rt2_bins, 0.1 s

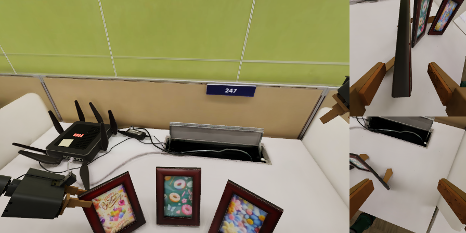R 507 -352 393, 34 14 -93, 17 -98 -9, 68. L 472 240 163, 18 -76 -62, -77 -50 39, 45. Base. Camera 227 -3 596, 82 0 -57, -1 -100 -1

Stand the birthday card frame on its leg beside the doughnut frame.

0 128 128 128 128 128 128 13 125 138 135 128 128 127 95 128 128 128
